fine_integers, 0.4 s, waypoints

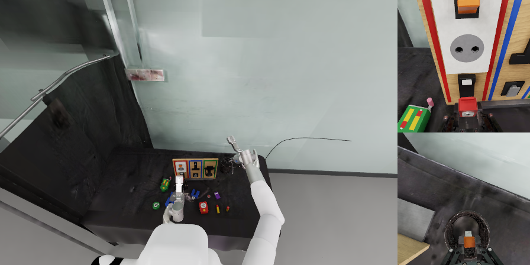R 678 -225 142, 48 26 -84, 45 -89 -2, 17. L 526 83 83, 92 8 -39, 9 -100 1, 28. Camera -41 -64 1186, 67 5 -74, 8 -100 1
67798,-22538,14185,-28053,-6602,-8200,1697,52608,8267,8274,-25811,-1207,-17113,2783

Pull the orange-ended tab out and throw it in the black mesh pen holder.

69627,-21266,9566,-28076,-6635,-8057,68,52609,8292,8257,-25802,-1183,-17113,1400
